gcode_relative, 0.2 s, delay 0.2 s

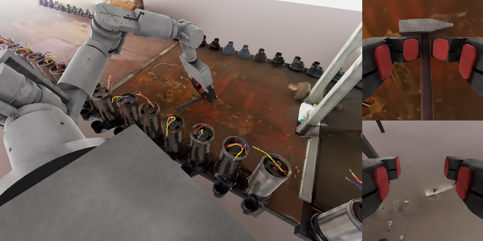R 485 -426 -224, 75 -4 -66, -3 -100 2, 106. L 770 515 50, 39 -6 -92, -23 -97 -4, 2. Base. Head 46 48. Camera 120 44 712, 46 48 -74, 72 -69 0

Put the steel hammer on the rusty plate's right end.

T2 G91 G1 X10.5 Y-101.6 Z4.7 A0.3 B-0.2 C-5.3 S0.0
